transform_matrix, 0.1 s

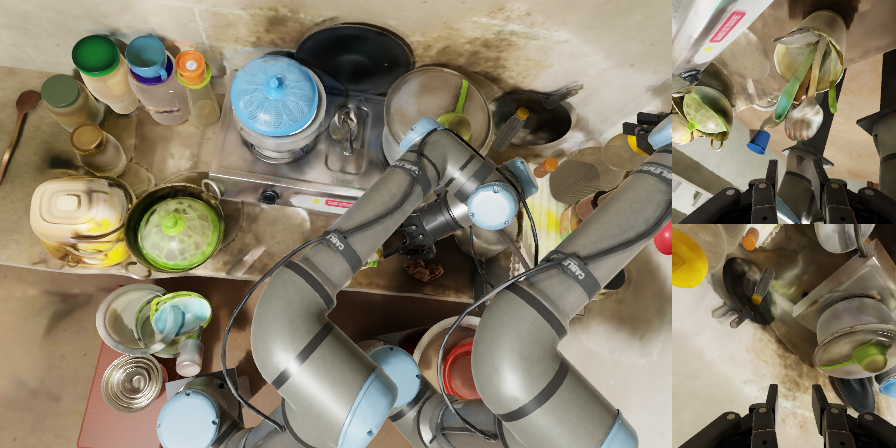R 343 -684 500, 63 21 -75, -37 93 -5, 33. L 257 -242 247, -12 72 -69, -78 -49 -38, 33. Camera 76 9 1203, 25 -16 -96, -21 -97 11
right matrix: -0.680 -0.375 0.631 0.343 -0.312 0.926 0.213 -0.684 -0.664 -0.052 -0.746 0.500; gripper: 0.033
left matrix: 0.609 -0.784 -0.121 0.257 -0.494 -0.494 0.715 -0.242 -0.620 -0.376 -0.688 0.247; gripper: 0.033

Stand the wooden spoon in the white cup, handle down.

right matrix: -0.680 -0.375 0.631 0.343 -0.312 0.926 0.213 -0.684 -0.664 -0.052 -0.746 0.501; gripper: 0.032
left matrix: 0.797 -0.568 -0.207 0.287 -0.271 -0.641 0.718 -0.191 -0.540 -0.516 -0.665 0.288; gripper: 0.032
